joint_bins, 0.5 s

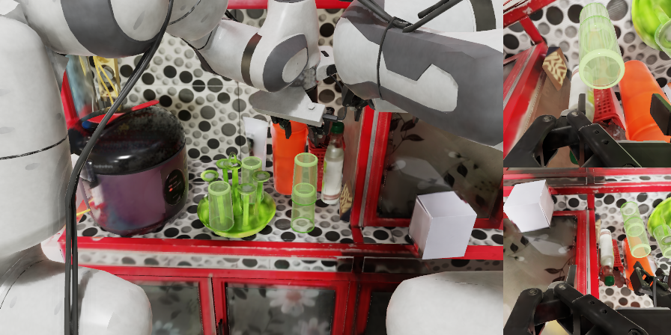R joints 3 -62 10 -160 5 127 8, 354 -177 407, 49 0 -87, 2 100 2, 87. L joints -12 11 -18 -118 9 146 -12, 578 -62 245, 29 -11 -95, 41 91 2, 64. Camera -308 -6 738, 84 6 -54, 5 -100 -2

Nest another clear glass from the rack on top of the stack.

128 128 128 128 128 128 128 254 142 143 134 142 123 120 151 187
